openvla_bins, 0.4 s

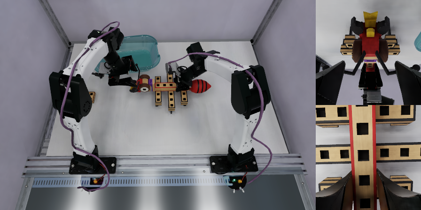R 95 -89 952, -68 37 64, -2 -87 48, 31. L -109 -126 874, 27 46 85, -1 -88 48, 85. Camera 872, -1 -48 -88

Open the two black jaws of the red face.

128 128 128 128 128 128 51 127 128 127 128 128 128 254
